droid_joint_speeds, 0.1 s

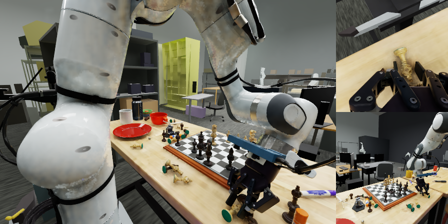R joints -19 16 -11 -129 -4 108 1, 300 -205 18, -59 18 -79, 45 88 -13, 41. Camera -39 -310 370, 64 73 -25, 75 -66 0

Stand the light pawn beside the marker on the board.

[-0.01, -0.01, 0.01, -0.02, 0.00, 0.01, 0.00, 0.54]
